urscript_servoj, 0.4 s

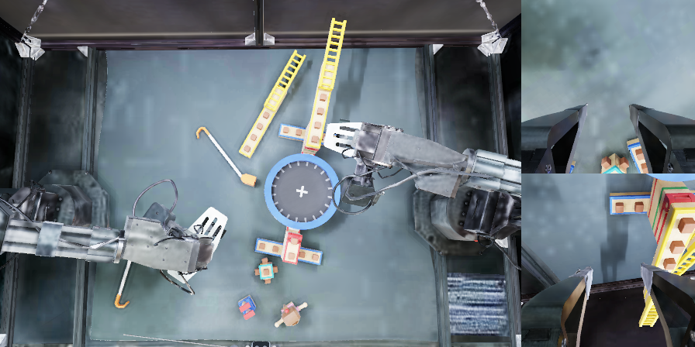R joints -18 -11 23 -16 76 -92, 151 -196 171, 27 -7 -96, 21 98 -1, 44. L joints -10 6 20 0 68 -158, -62 119 88, 3 7 -100, 84 -55 -2, 40. Camera 0 -7 853, 11 1 -99, 0 -100 -1
servoj([-0.3213, -0.1872, 0.3994, -0.2859, 1.3219, -1.5988]) # right
rq_move(74) # right
servoj([-0.1682, 0.1107, 0.3440, 0.0087, 1.1794, -2.7553]) # left
rq_move(91) # left

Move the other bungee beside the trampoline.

rq_move(69) # right
servoj([-0.3493, -0.0159, 0.4670, 0.0369, 1.2417, -2.7801]) # left
rq_move(64) # left
